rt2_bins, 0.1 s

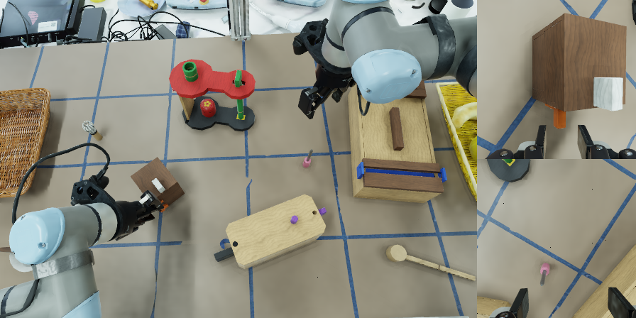R 572 -182 214, 0 0 -100, 52 -85 0, 77. L 373 228 98, 35 -28 -89, 55 -71 44, 34. Camera 174 -3 817, 41 3 -91, -3 -100 -4

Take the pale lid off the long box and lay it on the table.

0 134 112 124 128 128 107 30 128 128 128 128 128 128 157
